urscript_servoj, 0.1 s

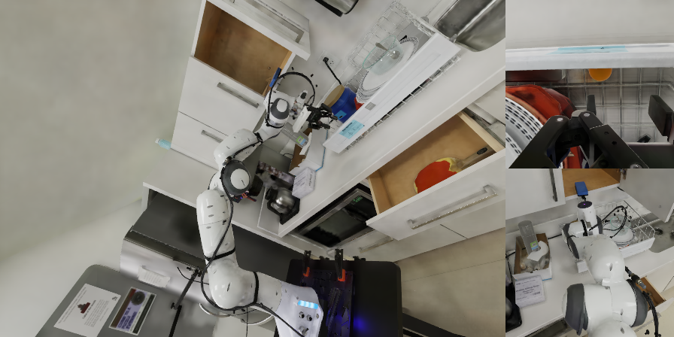R joints -17 53 14 -61 -21 117 -8, 777 -146 167, 5 -13 -99, -12 98 -13, 56. Camera -12 -768 574, 50 85 -16, 30 -35 -89
servoj([-0.3005, 0.9315, 0.2470, -1.0683, -0.3643, 2.0357, -0.1419])
rq_move(93)

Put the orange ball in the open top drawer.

servoj([-0.3004, 0.9804, 0.2564, -0.9787, -0.3595, 1.9908, -0.2049])
rq_move(91)
